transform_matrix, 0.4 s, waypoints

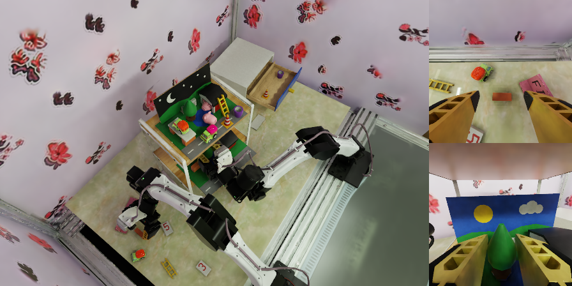R 411 94 217, 95 -29 9, -29 -96 0, 40. L 473 415 67, 1 70 -71, 100 -2 0, 72. Camera 119 448 1024, 31 -42 -86, -81 -59 0
right matrix: -0.092 -0.291 0.952 0.411 0.023 -0.957 -0.290 0.094 0.996 -0.004 0.095 0.217; gripper: 0.040
left matrix: 0.014 1.000 0.012 0.473 0.709 -0.018 0.704 0.415 0.705 -0.001 -0.710 0.067; gripper: 0.072

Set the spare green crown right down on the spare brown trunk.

right matrix: -0.094 -0.286 0.954 0.411 0.024 -0.958 -0.285 0.095 0.995 -0.004 0.097 0.217; gripper: 0.033
left matrix: 0.015 1.000 0.011 0.473 0.710 -0.018 0.704 0.415 0.705 -0.003 -0.710 0.066; gripper: 0.071
